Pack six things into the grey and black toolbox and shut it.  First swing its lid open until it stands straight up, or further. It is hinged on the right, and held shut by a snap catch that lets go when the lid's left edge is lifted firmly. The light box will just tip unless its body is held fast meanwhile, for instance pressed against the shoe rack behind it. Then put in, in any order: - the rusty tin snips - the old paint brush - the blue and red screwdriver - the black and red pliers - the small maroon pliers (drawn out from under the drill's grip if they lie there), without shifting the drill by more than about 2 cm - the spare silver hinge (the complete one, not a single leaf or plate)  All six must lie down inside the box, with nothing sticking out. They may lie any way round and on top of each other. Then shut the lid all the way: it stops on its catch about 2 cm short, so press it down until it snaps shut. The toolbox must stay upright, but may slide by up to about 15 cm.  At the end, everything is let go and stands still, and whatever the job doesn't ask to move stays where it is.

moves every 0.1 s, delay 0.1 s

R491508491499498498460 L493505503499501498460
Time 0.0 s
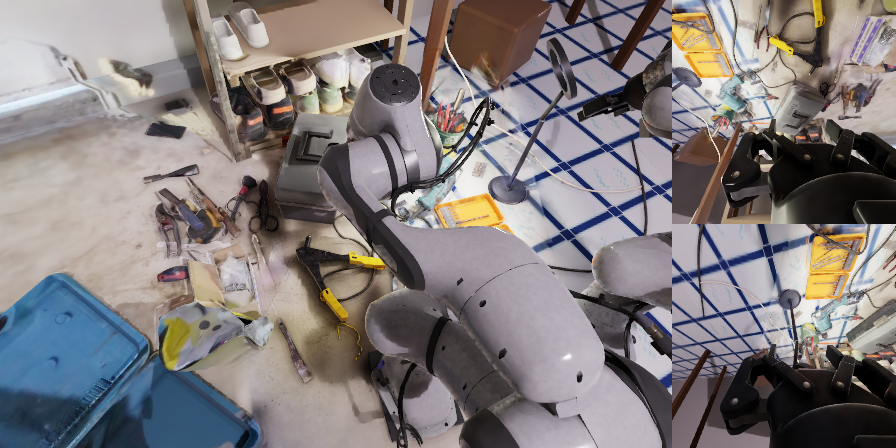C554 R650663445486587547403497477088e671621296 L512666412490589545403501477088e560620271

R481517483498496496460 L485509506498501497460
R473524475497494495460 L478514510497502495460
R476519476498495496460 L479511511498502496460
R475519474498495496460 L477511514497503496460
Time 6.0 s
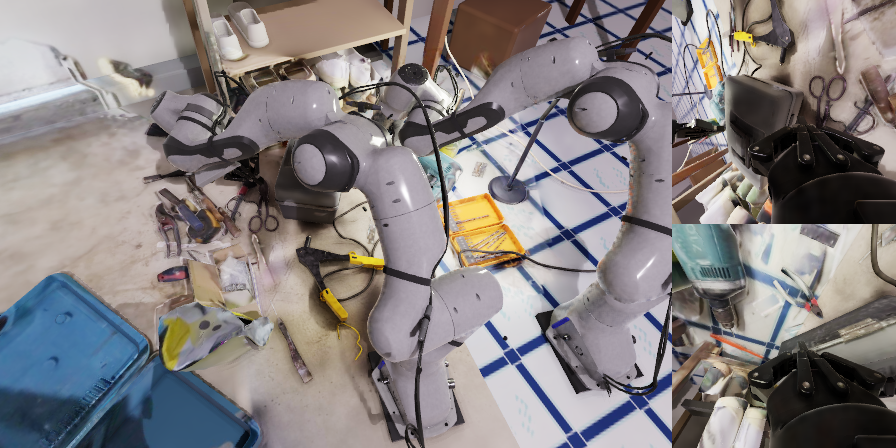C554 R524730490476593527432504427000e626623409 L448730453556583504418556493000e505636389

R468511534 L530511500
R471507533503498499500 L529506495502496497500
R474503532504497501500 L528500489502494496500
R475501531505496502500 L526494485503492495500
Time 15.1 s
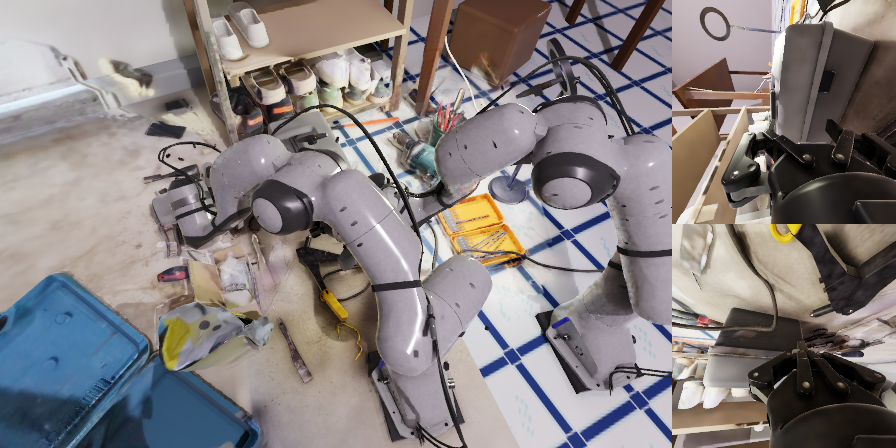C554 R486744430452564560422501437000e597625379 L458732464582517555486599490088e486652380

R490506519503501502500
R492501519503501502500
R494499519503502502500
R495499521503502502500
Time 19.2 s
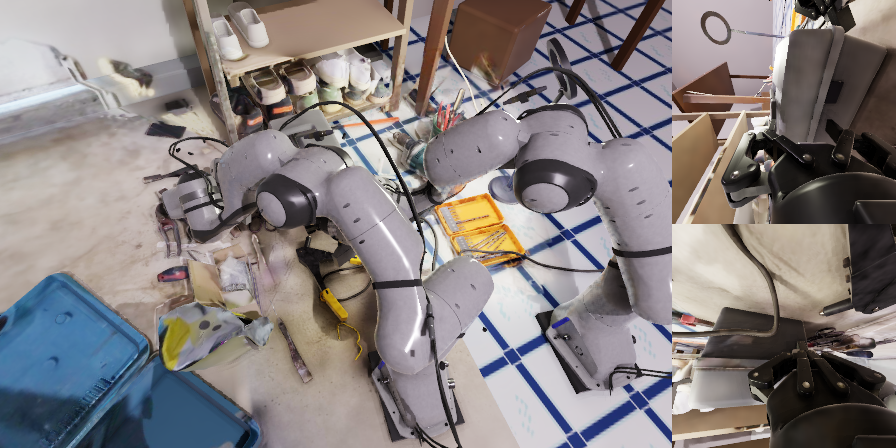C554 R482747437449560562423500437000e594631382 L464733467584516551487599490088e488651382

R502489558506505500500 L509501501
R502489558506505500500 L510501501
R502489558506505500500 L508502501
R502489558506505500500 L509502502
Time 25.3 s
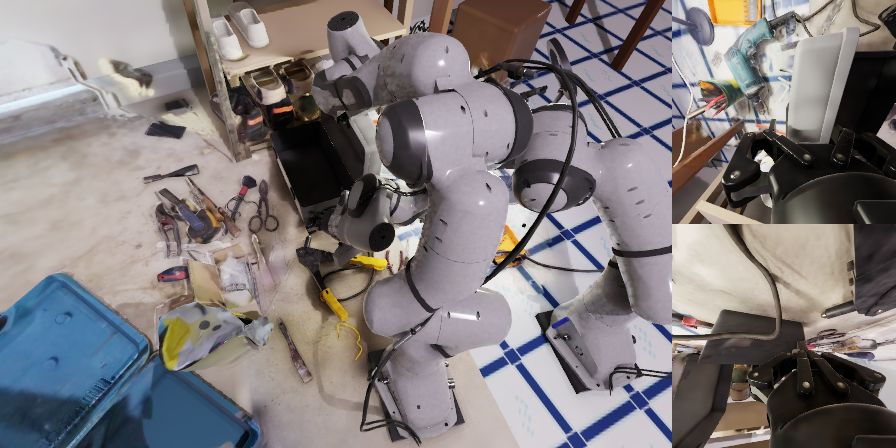C554 R483748437449560562423500437000e594632382 L520702486518596522409525466088e542601364

R499485556507505501500 L507498509500499505500
R499485556507505501500 L505498509500499505500
R499485556507505501500 L503497509501499504500
R499485556507505501500 L501497508501500503500
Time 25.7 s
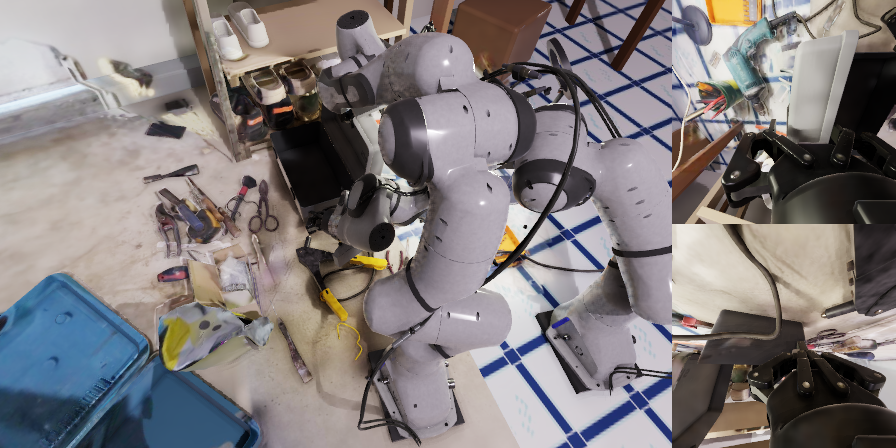C554 R483748437449560562423500437000e594632382 L523703487515597521409522465088e543601364

R499485556507505501500 L499497508501500503500
R499485556507505501500 L498497508501500503500
R499485556507505501500 L498497508501500503500
R499485556507505501500 L498497508
R499485556507505501500 L498497508
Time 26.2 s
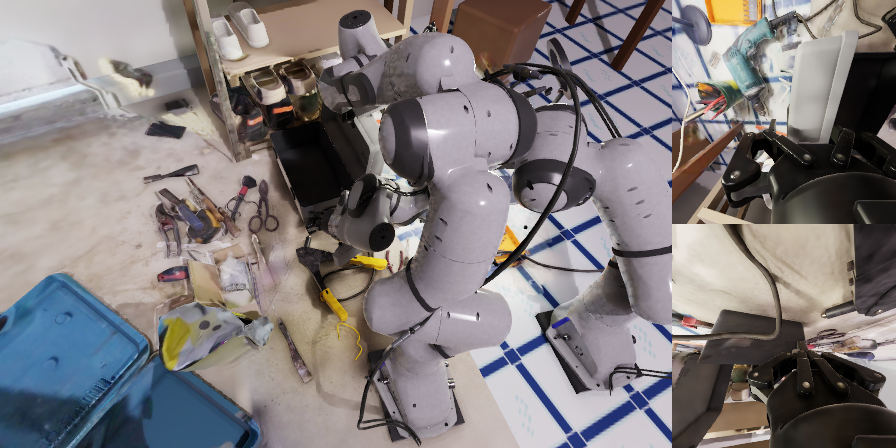C554 R483748437449560562423500437000e594632382 L523703487515597521409521466088e543601364

R499485556507505501500 L498497507
R499485556507505501500 L499497507
R499485556507505501500 L499497506
R499485556507505501500 L499497505
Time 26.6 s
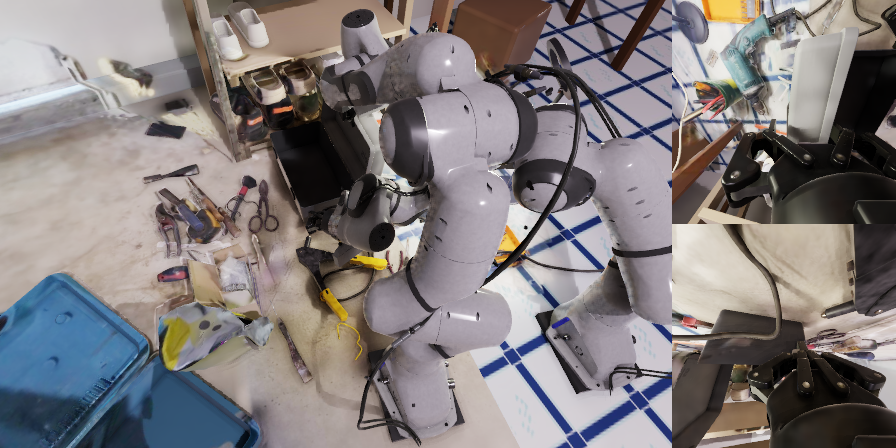C554 R483748437449560562423500437000e594632382 L523703487513597521408520466088e543601364

R499485556507505501500 L499498505
R499485556507505501500 L499498505
R499485556507505501500 L499498505
R499485556507505501500 L499498505
R499485556507505501500 L499498505
R499485556507505501500 L498498505
R499485556507505501500 L498499504
R499485556507505501500 L498500503
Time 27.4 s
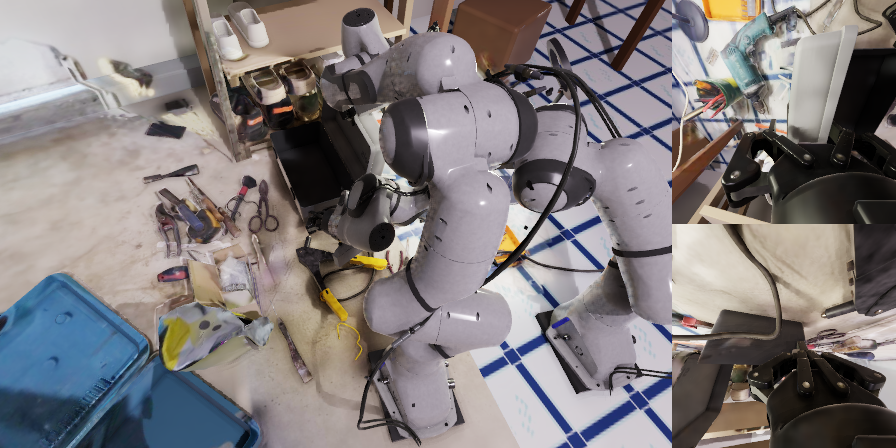C554 R483748437449560562423500437000e594632382 L523702488513597522408520466088e543601364

R499485556507505501500 L499502501
R499485556507505501500 L499502501
R499485556507505501500 L499502501
R499485556507505501500 L499502501
R499485556507505501500 L499502501
R499485556507505501500 L499502501
R504483542507505501500 L499502501
R510481528507505501500 L499502501
R512481523507505501500 L499502500
R517479514506505501500 L497487499
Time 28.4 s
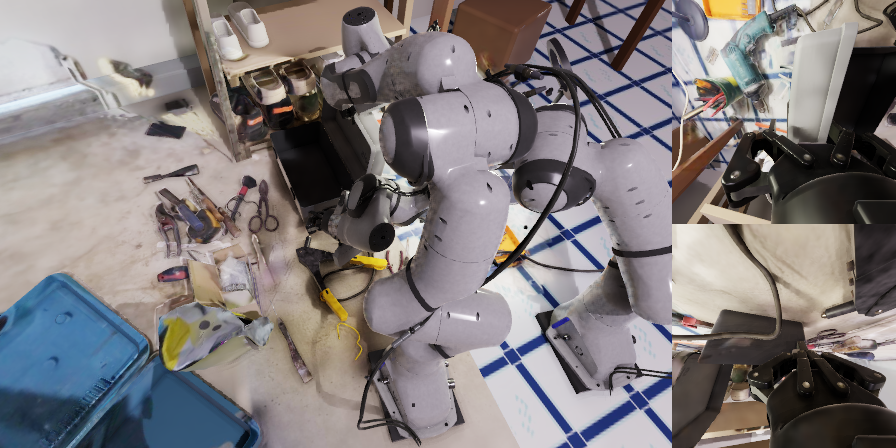C554 R483748437450560562422500437000e594631382 L523702489512597522408520466088e543602364

R522477504505505501500 L496472498498501500500
R526475494504504500500 L495458496497502500500
R524477491503503500500 L495461493498502500500
R528478488499506496500 L484469483498502500500
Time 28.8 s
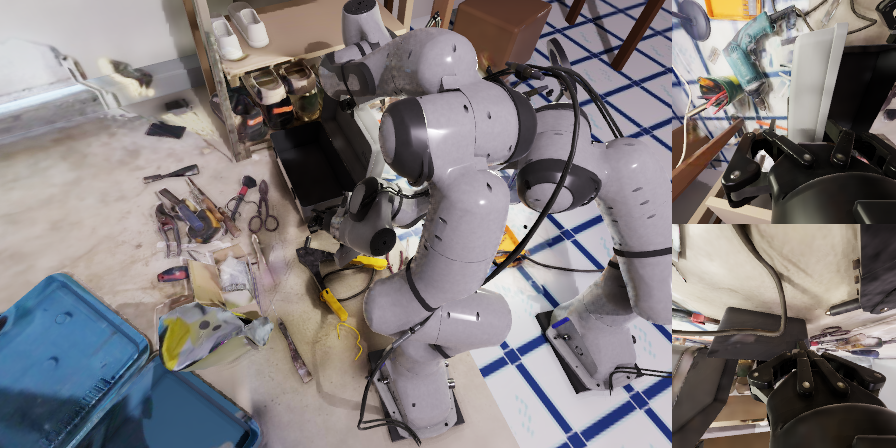C554 R485747438451557566421502439000e594630381 L523697490512597521408518466088e543602365

R533481486496509493500 L473480473497503500500
R536483486494512490500 L466486467496503500500
R538483487493513487500 L462494463496505500500
R540483488493512486500 L462500462497506500500
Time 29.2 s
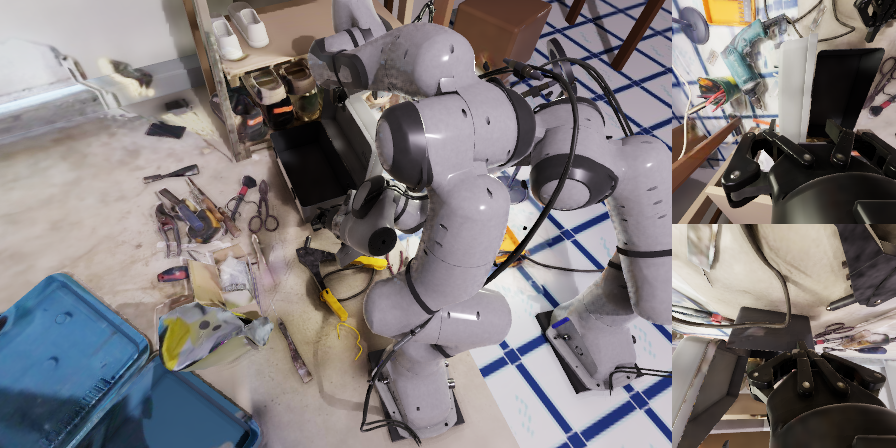C554 R489742436457559568417503445000e597625379 L517690487510598519407517466088e542600362

R541484488492512486500 L463506460497506500500
R536487490494509489500 L474507465498505499500
R536487491493509488500 L476508464498506499500
R537488491492509488500 L475508463498506499500
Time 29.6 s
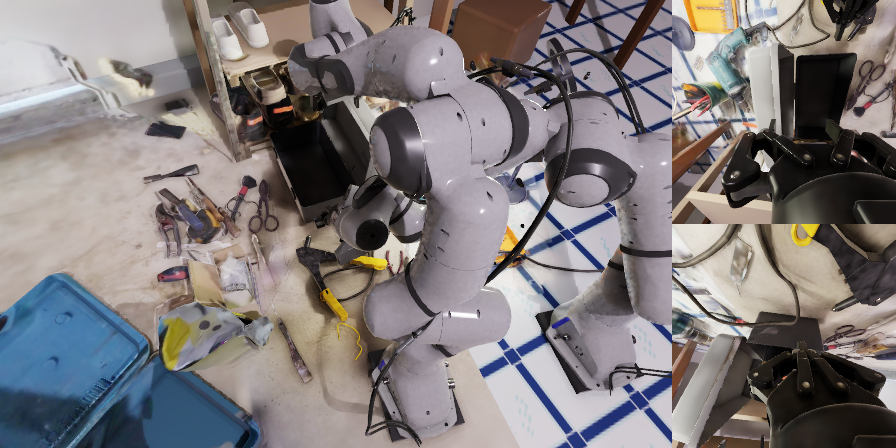C554 R496738434473567569410509457000e601620377 L503691479509598516406514468088e539600359

R539487491491511487500 L470508461498506499500
R534488492492508489500 L476506465499506499500
R535487492492508489500 L475508466499506499500
R537488492491509488500 L474511467498506499500
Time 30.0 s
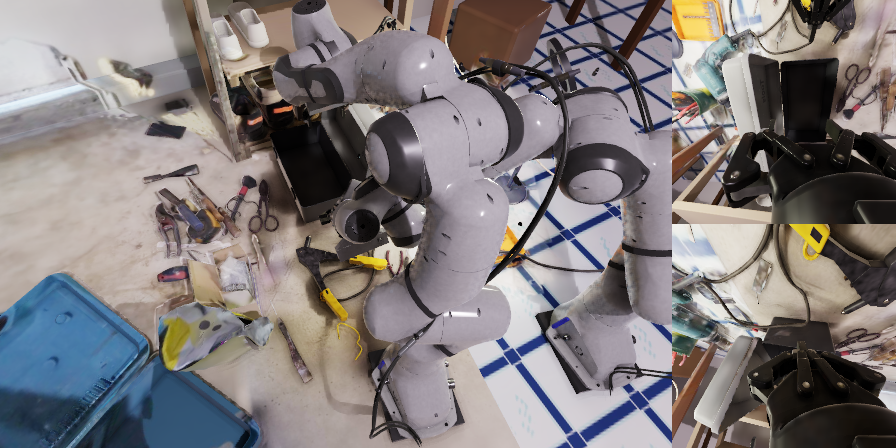C554 R502736433486573567407514466000e603618376 L494694472508599514406512470088e537599358

R540487492490511487500 L470514466498506499500
R534488492492508489500 L476512471498506499500
R533488493491507490540 L474517474498506499460
R534488494491507489540 L473521477498506499460
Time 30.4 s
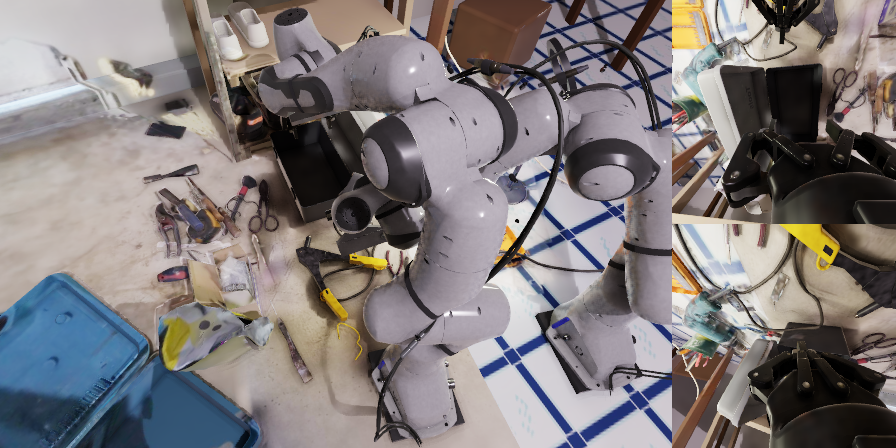C554 R509733433500577564405521475002e605616376 L485697466508599512405511472086e535599357

R538488495489508488540 L468526478498506499461
R531489495491506490540 L474523483499505499471
R532487496490499494540 L474527488499505499480
R534487497488492496540 L474529495500505499490
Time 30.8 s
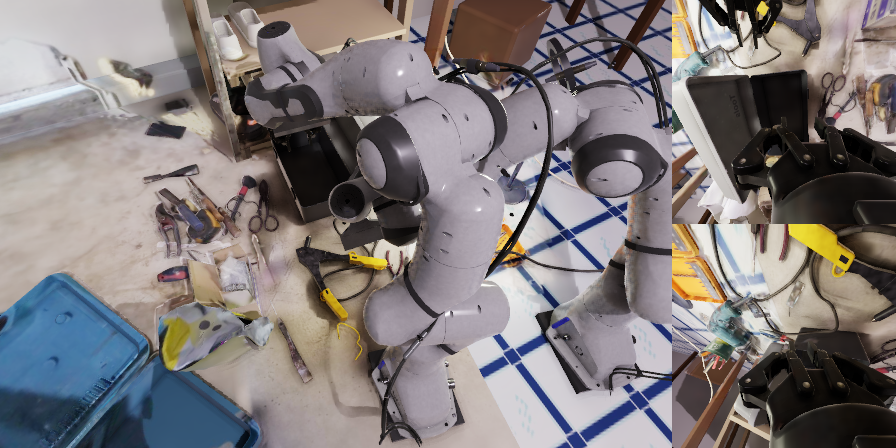C554 R517731433511580559406527481035e608614376 L475703460508599508404510474050e533600359

R542486498487488498532 L471534498500505499500
R538488496488489499523 L475528501501505499500
R541487497488487500514 L474530505501504499500
R543488495487486500505 L474532508501504499500
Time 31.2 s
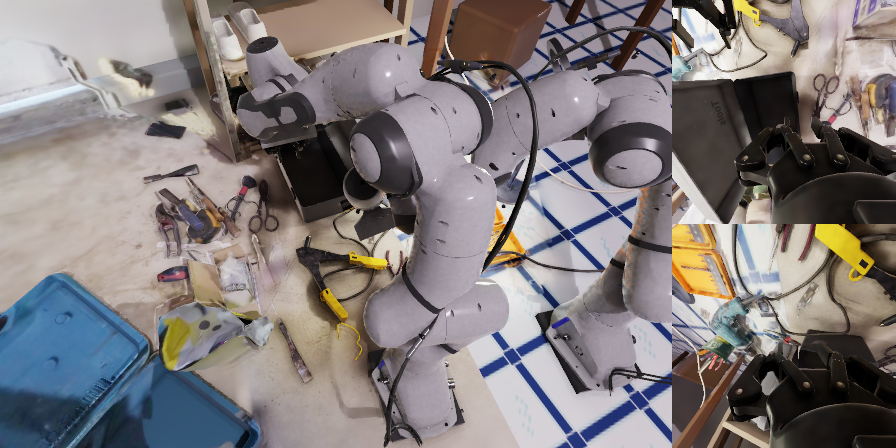C554 R523729436510583554408528474066e613610377 L469710458507600506403508477045e531603364

R546488495486484501500 L472536510501505499500
R540489495488487501500 L477530510501504499500
R542488497489487501500 L477532511501504499500
R542487497489486501500 L477534512501505499500
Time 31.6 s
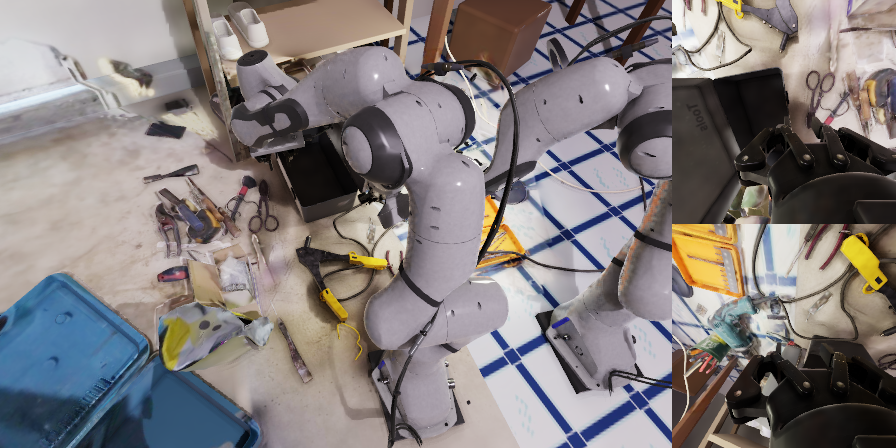C554 R532727438504588546411524461071e622604376 L461720458506600504403507479045e528607372

R545488498488484502500 L475537513501505499500
R538489497490487502500 L479531511502504499500
R539488499490486502500 L478534511502504499500
R540488499490485502500 L479536512502504499500
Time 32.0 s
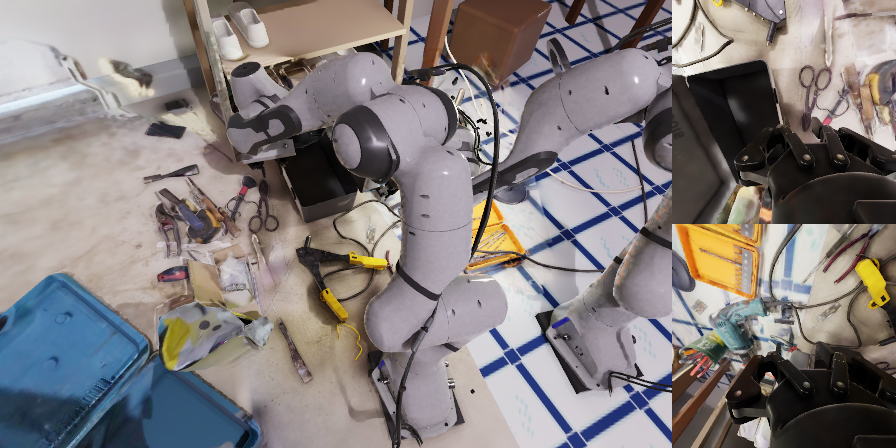C554 R542725440498593538416519449071e631600375 L455729460506600502402506481045e525614379

R542487501489484502500 L477539512501505499500
R536488501492487502500 L481532511501504499500
R534489504492487503500 L481535511501504499500
R531491505492486503500 L481537512502504499500
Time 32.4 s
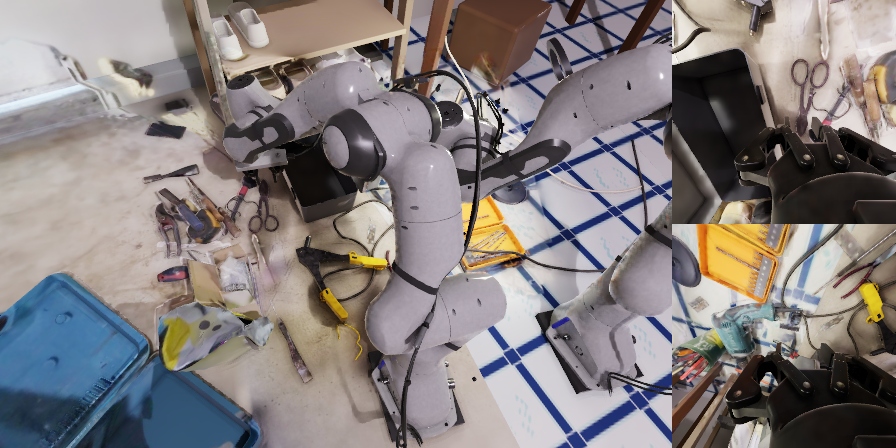C554 R552723443494596526424513436071e637598372 L449741462505600499402505483045e520622386

R532493508491484503500 L479541512502505499500
R527494508493487503500 L483533511502504498500
R525496514493484504500 L488522509502503498500
R524498518493480505500 L493509508503503498500
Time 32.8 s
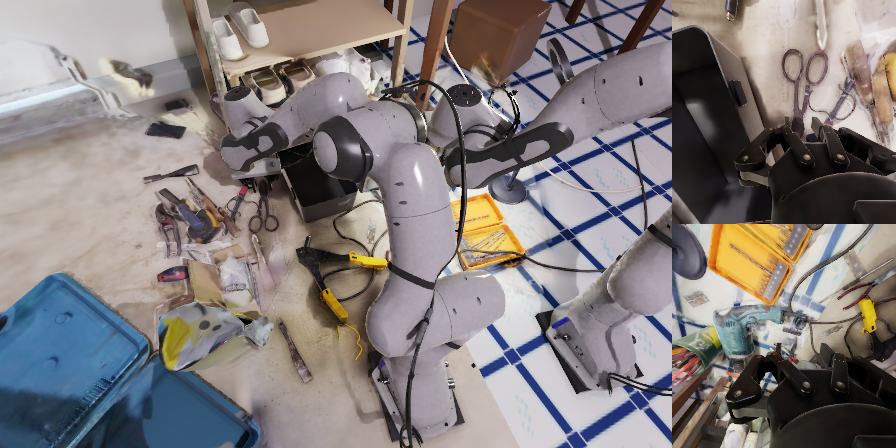C554 R558722446490598517432505427071e640597371 L444752464504600498401504485045e516630390

R519502523495476506500 L497501507504502498500
R515505529498474507500 L500497505504502498500
R504510533500472508500 L501497503503502498500
R494514537502472510500 L501498502503502498500
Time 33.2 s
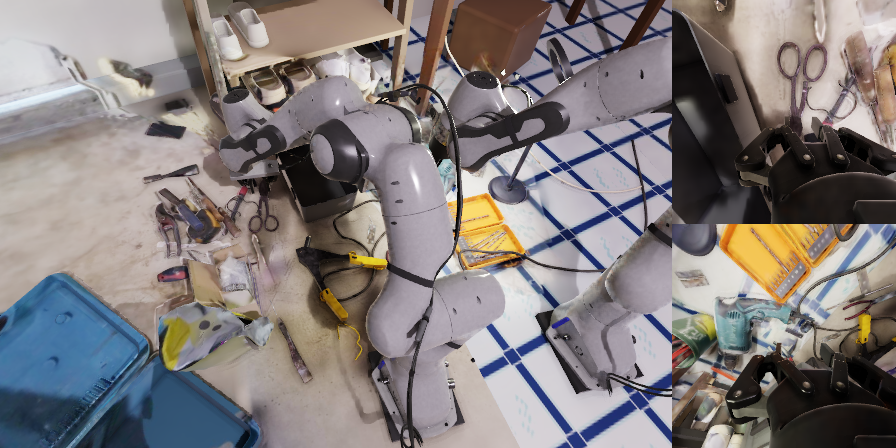C554 R564722452482598508450498414071e641597373 L442754465504600498401504486045e515632392

R485518542503472511500 L501498501503502498500
R480521546503472511500 L501498501503502498500
R483517536503479508500 L502498501503502498500
R480517537503479508500 L501498501503502498500
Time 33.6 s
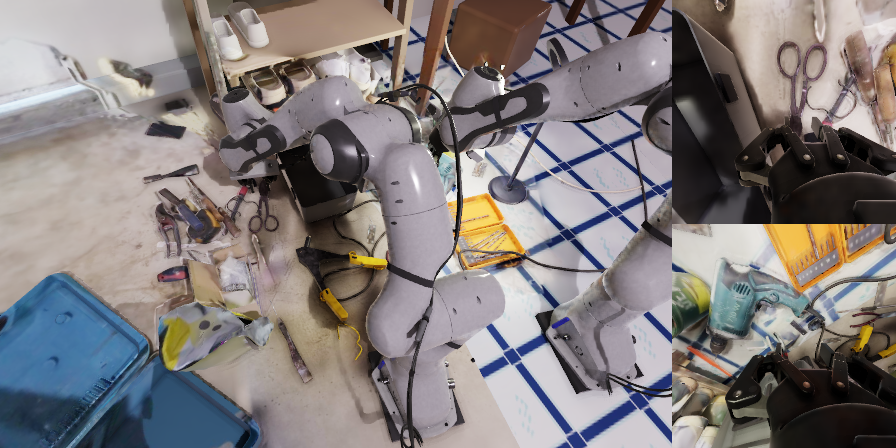C554 R562726460474596504472496404071e638600380 L442753465504600498401504486045e515632392

R478517537503478509500 L501498501503502498500
R481511529502483508500 L501498501503502498500
R481513530501481509500 L502498501503502498500
R480515529500478510500 L502498501503502498500
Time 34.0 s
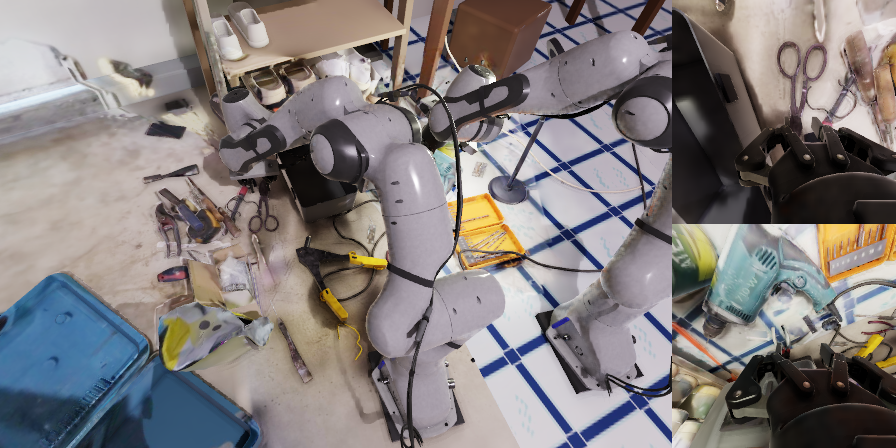C554 R558733471468595501493498400071e633606391 L442753465504600498401504486045e515632392

R476521530500479510500 L501498501503502498500
R474526531500482509500 L501498500502501498500
R476525526500487508500 L501498500502501498500
R477525517499491507500 L501498500
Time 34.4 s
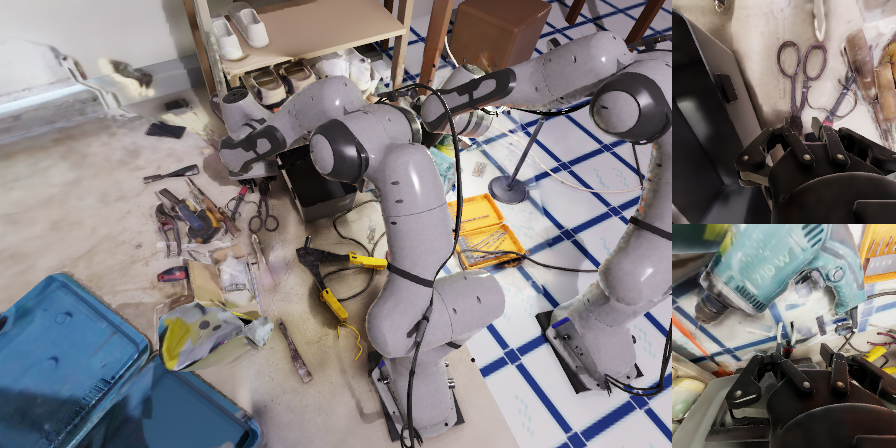C554 R553739478464593495512499401071e631613401 L442753465504600499401504487045e515632392

R479522510499495506500 L502498501
R482518506499497505500 L502498501
R485513505500498505500 L502499501
R487509506501499504500 L502499500
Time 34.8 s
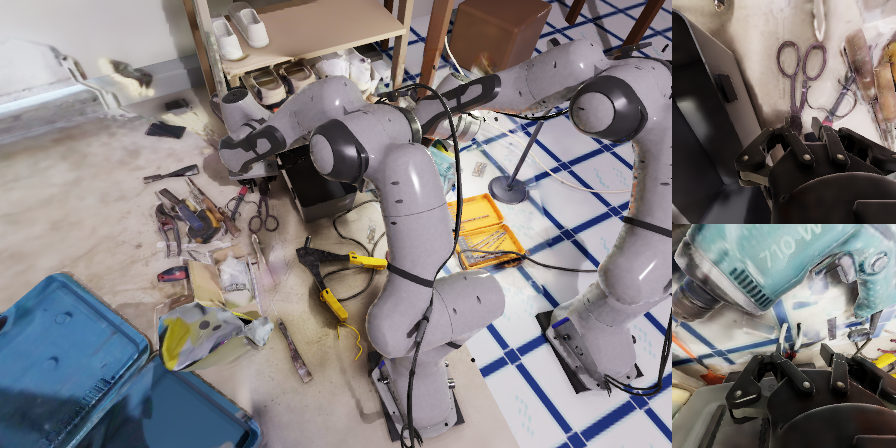C554 R548748479462592491517498401071e628620408 L442753465504600499401504487045e515632392

R489507507502499504500 L502499500
R490505507502500504500 L502499500
R490505507502500504500 L502499500
R490505507502500504500 L502499500
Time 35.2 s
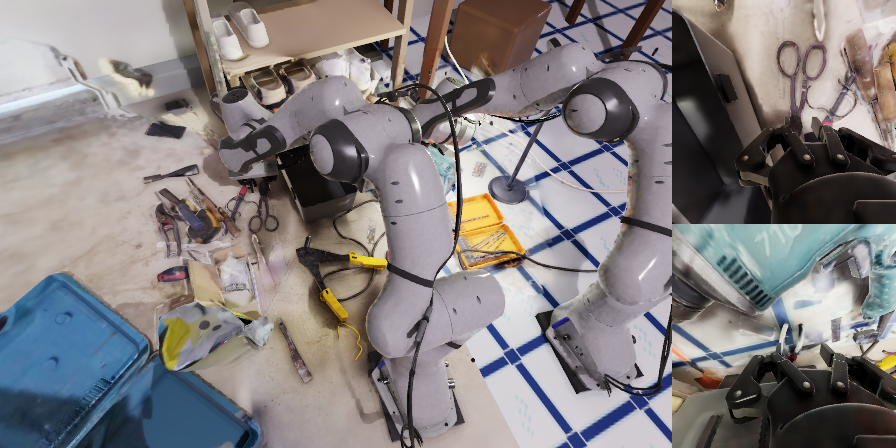C554 R547751479462592490517497402071e627622410 L442753465504600499401504487045e515632392

R490505507502500504500
R491503507503500504500
R493500507503500504500 L501499499
R494498506503500503500 L502499499
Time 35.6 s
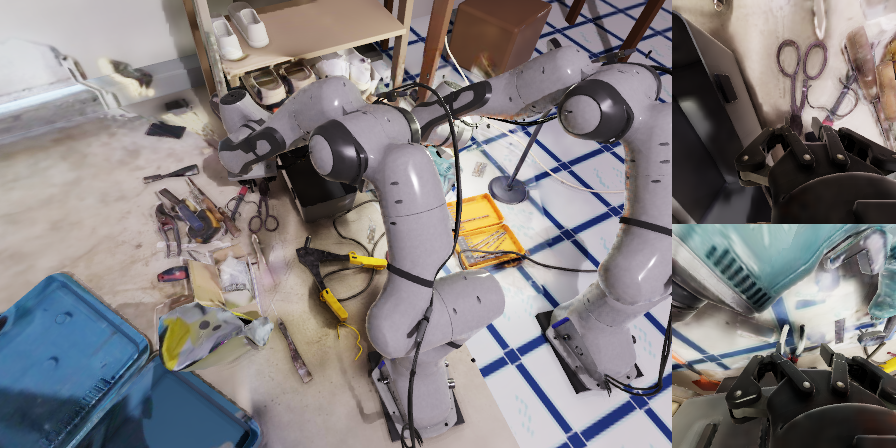C554 R545754479462592490517497402071e626624411 L442753466506600500401506487045e514632392

R495496506502500503500 L502498499
R495495506502500503500 L502498499
R496495507502500503500 L502498499
R496495506502500503500 L502498499
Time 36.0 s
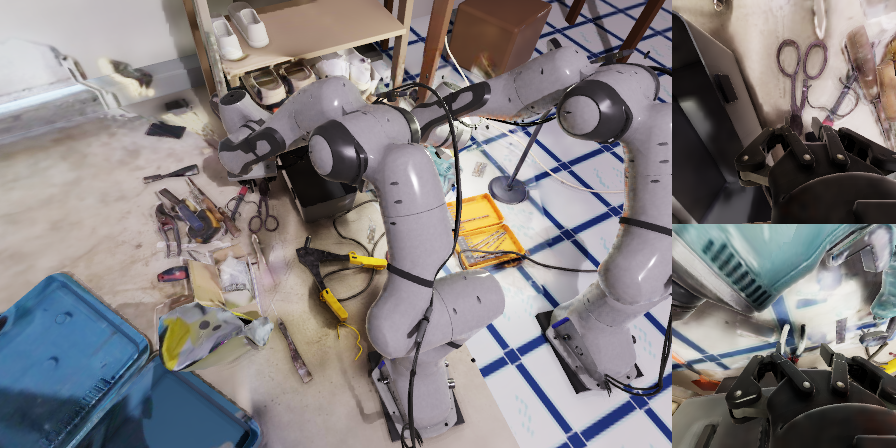C554 R545754480461592491517497402071e626624411 L442753466506600500401506488045e514632391

R497496506502500503500 L501498499
R497496506502500503500 L501498499
R497496506502500503500 L501498499
R497496506502500503500 L501498499
R497496506502500503500 L501498499
R497496505502500503500 L501498499
R498497503 L501498499
R499498501 L501499499
L502499499
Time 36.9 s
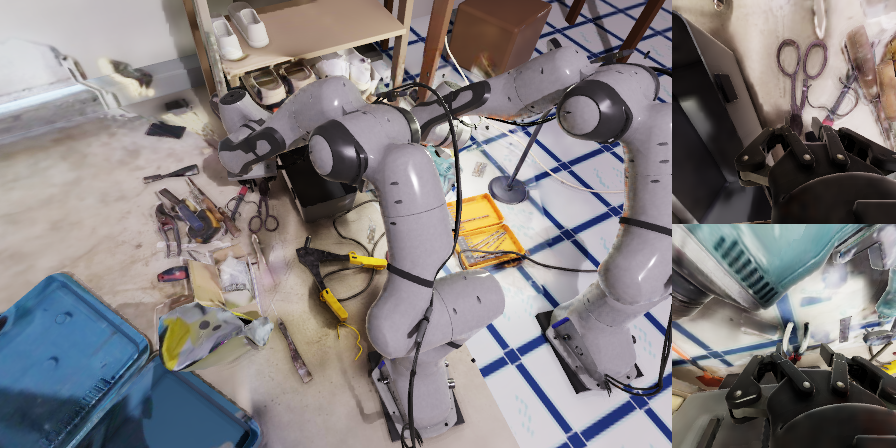C554 R544753481460591492517499402071e626624411 L442753466506600501401506488045e514632391

L502500498
L502500498
L502500498
L502500498
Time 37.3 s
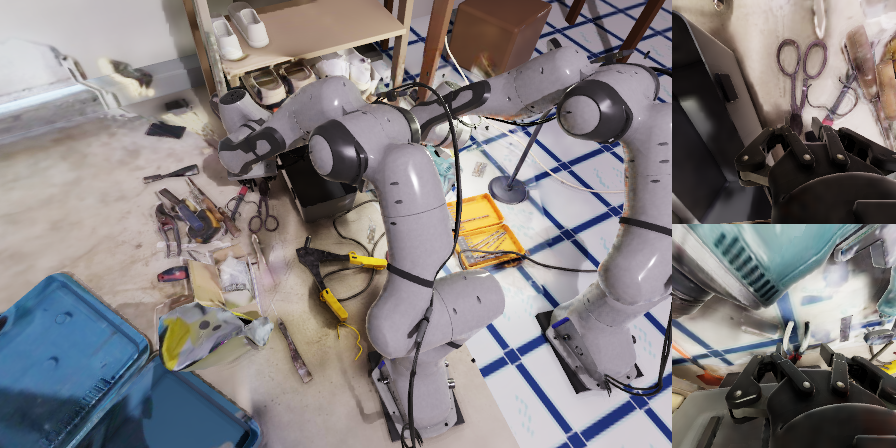C554 R544753481459591492517500402071e626624411 L442753466506600501401506488045e514632391

L502500498
L502500498
L502500498
L501500498
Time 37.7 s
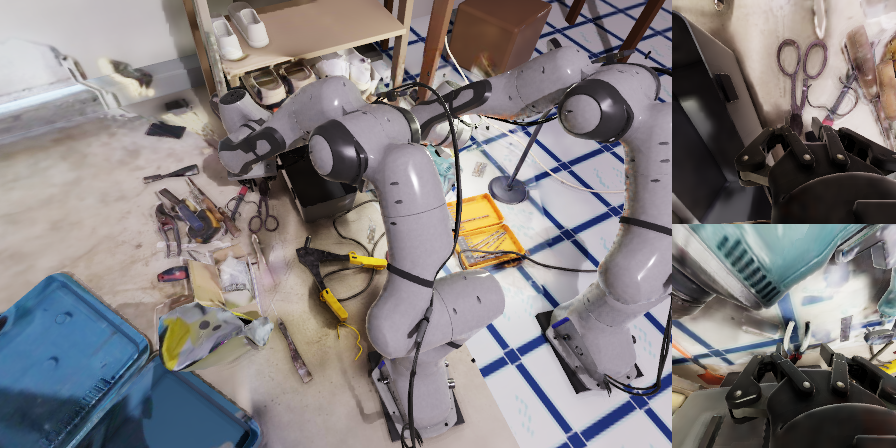C554 R544753481459591492517500402071e626625412 L442753466506600501401506488045e514632391

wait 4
R498502499
R496503499
R494504500
R493505500 L500503500
R491506501 L501505501
R491506502500499500500 L501506501
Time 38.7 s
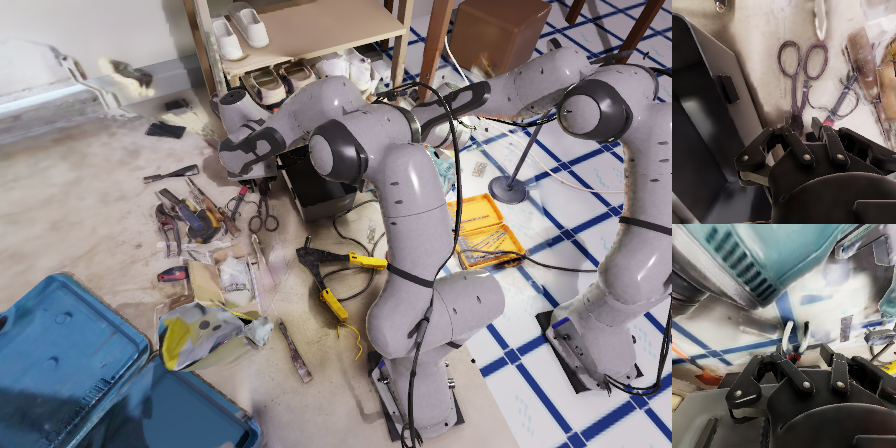C554 R543754480459591492518499402071e626625412 L443753465506600500401506488045e514632391

R489506503 L500508502
R488506504 L499510503500501501500
R488506505 L498510503
R489507506 L497512503
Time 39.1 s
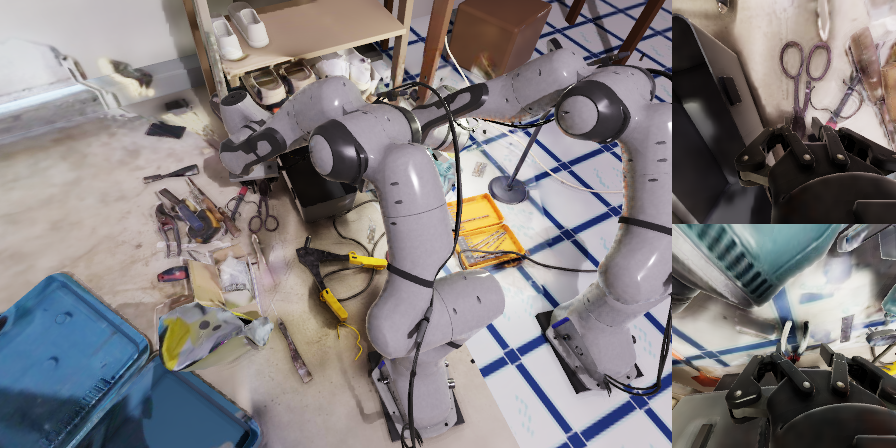C554 R542756479459591491518499402071e626626412 L444754465507600500401507488045e514632391

R490509506 L495514503
R491509506 L494514504
R492510506 L493515504
R493510506 L493516505
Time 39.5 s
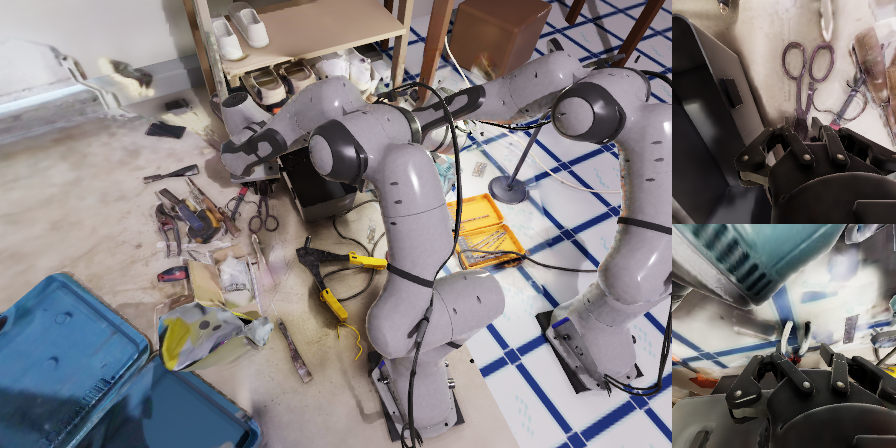C554 R541758479458591491518499402071e625628413 L445755465508600499401508488045e514632392

R493509506 L492515506
R493509506 L492516506
R493509506 L491516506
R493508506 L491516506502500502500
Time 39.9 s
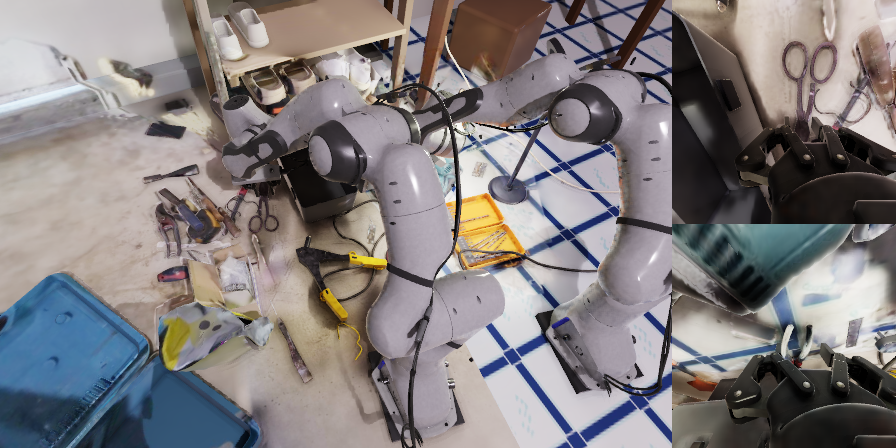C554 R541760479459591491518499402071e624629414 L445757464508600499401508488045e514633392

R494508506 L491515506502500502500
R494507505 L491515507502500502500
R494507505 L491514507502501502500
R494506505 L492513508502501502500
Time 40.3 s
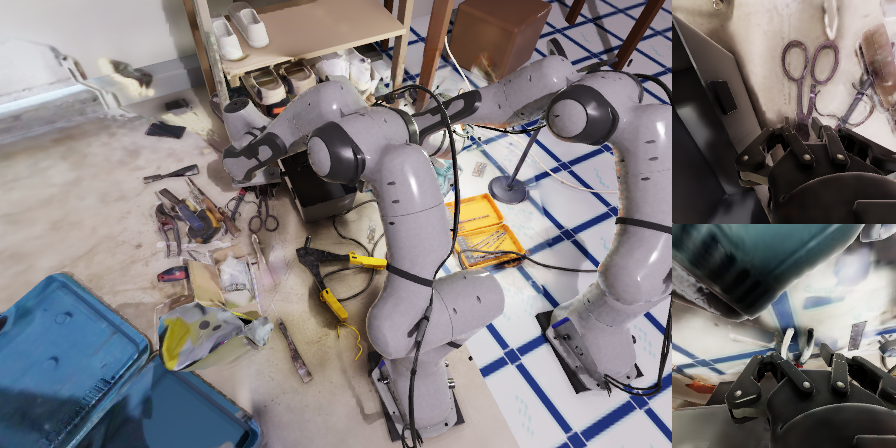C554 R541762480459591491518499402071e624630415 L445759464508600499401508488045e514634392

R494505506 L492513508502501502500
R494505506 L491513508502501502500
R494505506 L491513508502500502500
R494506506 L491513508502500502500
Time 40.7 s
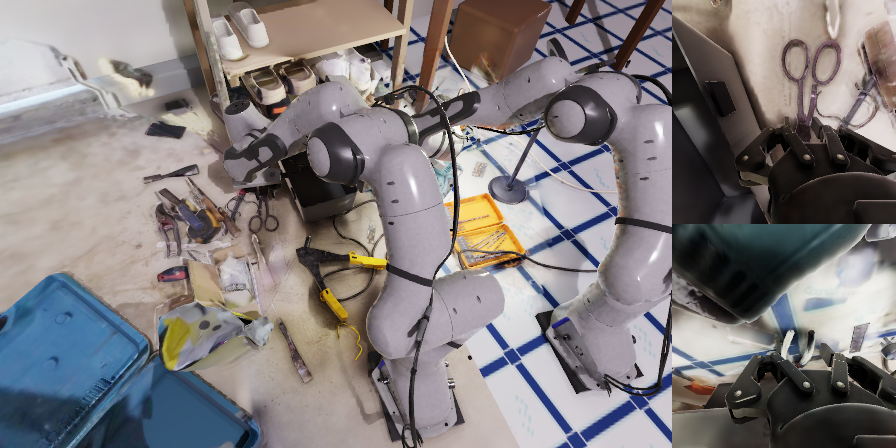C554 R541763480459591491518499402071e624631415 L445761464508600499401508488045e513635393

R494507505 L491513509502500502500
R494509505 L491513509502500502500
R500500500 L500500500500500500500
L500500500
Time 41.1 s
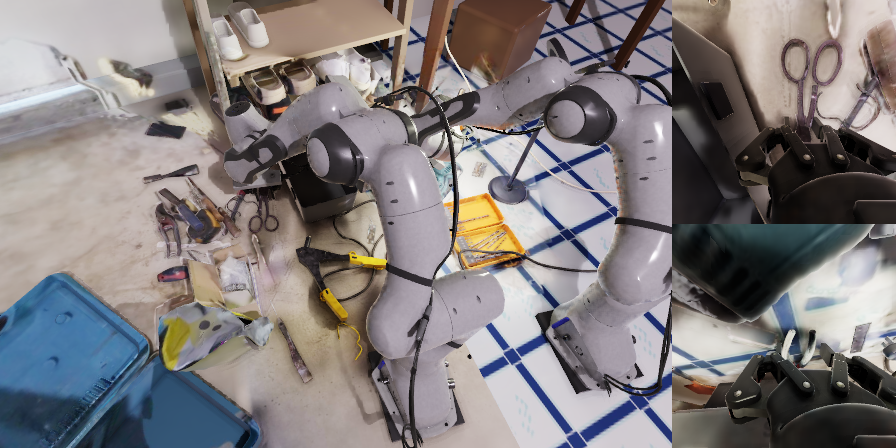C554 R540763480458591492518499402071e624631416 L445762464508600498401508488045e513635393

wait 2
R500499500500500500493 L500500500500500500493
R500499500500500500493 L500500500500500500493
R500498499500500500484 L500499500500500500483
R501498499499500500489 L500499500500500500487
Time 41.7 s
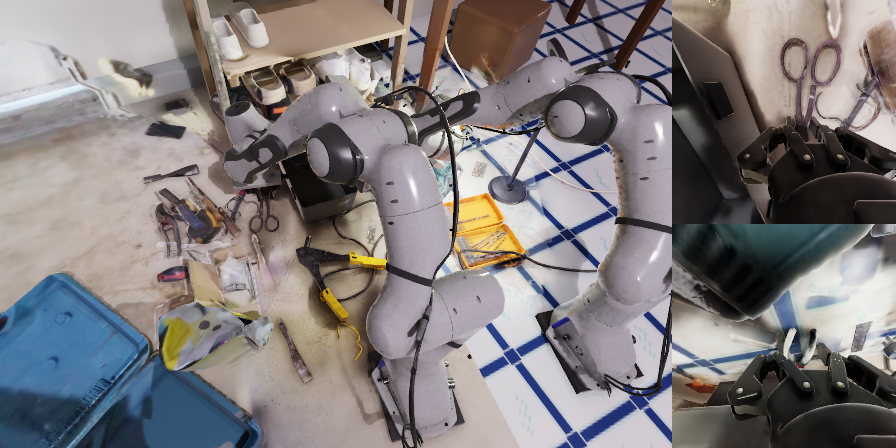C554 R540763480458590492518500402064e624631415 L445762464508600498401508488038e513635393

R501499499499500500460 L500499500500500500465
R502500499499500499460 L500500500500500500467
R502500499499500499460 L500500500500500500467
R502500499499500499460 L500500500500500500467
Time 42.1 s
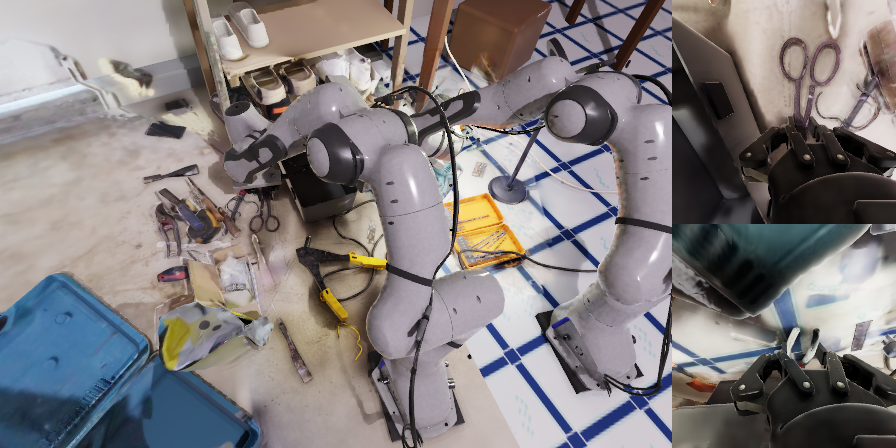C554 R540762480458590492518500402054e624631415 L445762464508600498401508488032e513635393

R502500499
R502500499
R502500499
R502500499
R502500499
R502495499 L505489502
R502489499 L510478504
R508483496 L509464504
R513476494 L506453502
R517473492 L502451499
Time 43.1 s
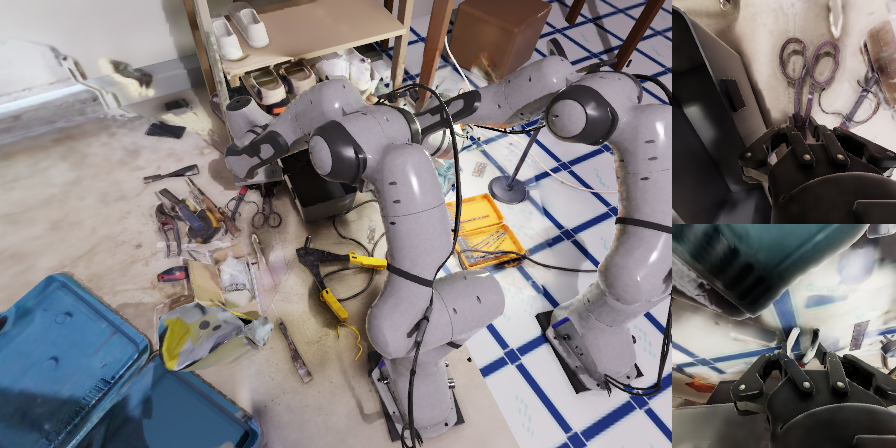C554 R540762480458590492518499402054e624631415 L447758465509600499401508489032e514633392

R524470487 L500449496
R529469482 L499450494498498502490
R529470480 L498454494498499502490
R521475482 L504455497497499503490
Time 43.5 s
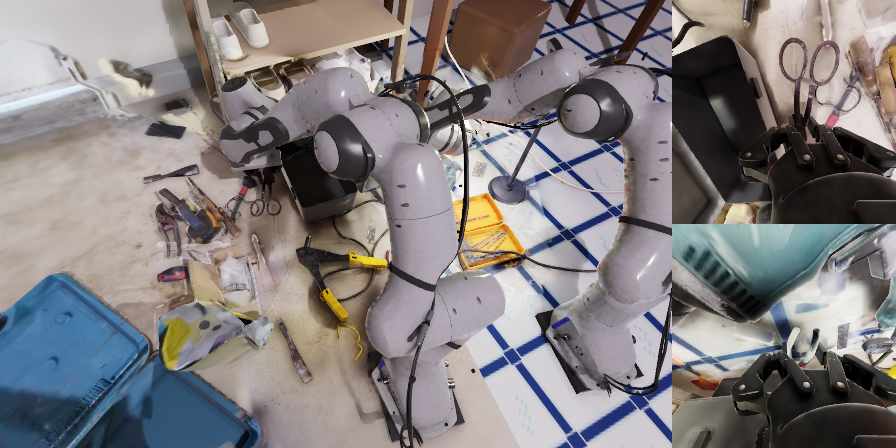C554 R547757478460591492517499402054e627625412 L449742466510599500401510489032e517626388

R512480486 L508457499497499503490
R504485490 L510460501497498503490
R500489493 L507472500498498503490
R498491495 L508480500498498503490
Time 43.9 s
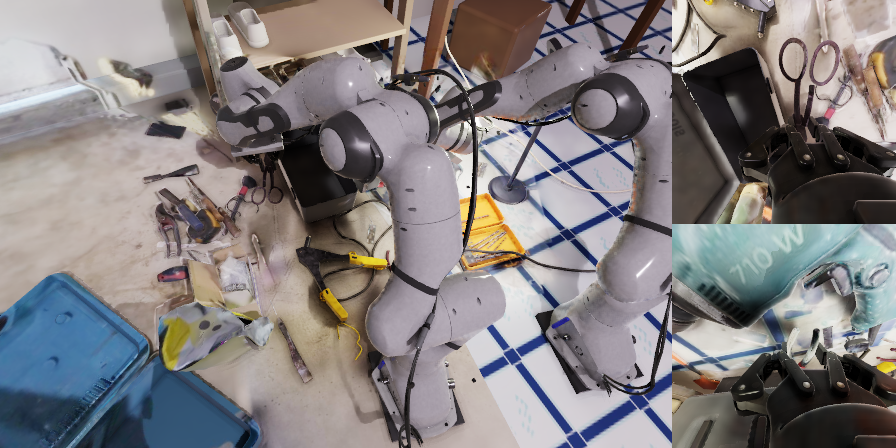C554 R551753476460591492517498401054e630620409 L452730467511599500401511490032e520620384

R497491496 L509488500498498503490
R497490497501499503490 L510491501497498504490
R497490498501499503490 L510492501497499504490
R497490498 L508492501497499504490
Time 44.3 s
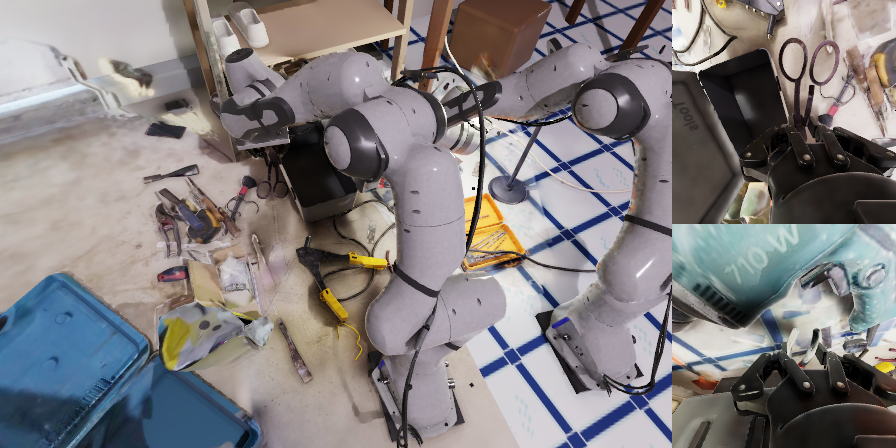C554 R551753475460591491517498402054e630620409 L456726468511599500401511489032e522618382

R498490499 L505492501498499503490
R498490499 L503492500498498503490
R497490499 L502492500498498503490
R498491499 L503492500498498503490
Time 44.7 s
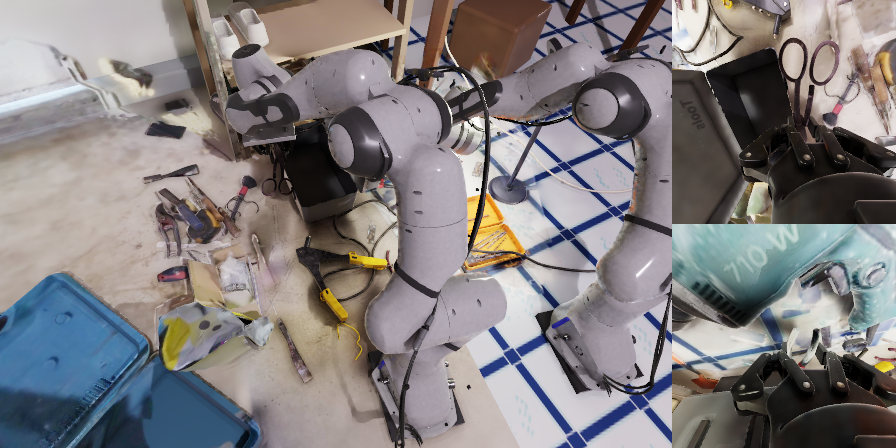C554 R551753475460591491518498402054e630620409 L459724469511599500401511490032e523617382

R499493499 L502493500498498504490
R499496499 L499495499498498504490
R499497499 L497496498498499504490
R499498499 L495497498498499504490
